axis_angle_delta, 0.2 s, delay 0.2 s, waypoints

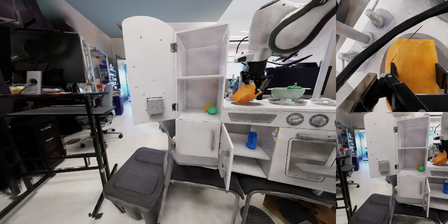R 735 -241 340, 31 -41 -86, -94 -2 -33, 54. Camera 313 370 380, 92 -30 -24, -31 -95 -3

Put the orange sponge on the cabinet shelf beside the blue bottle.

position: -1.4 0.7 5.3; rotation: 0.14 0.70 -0.70 0.7; gripper: 3.5
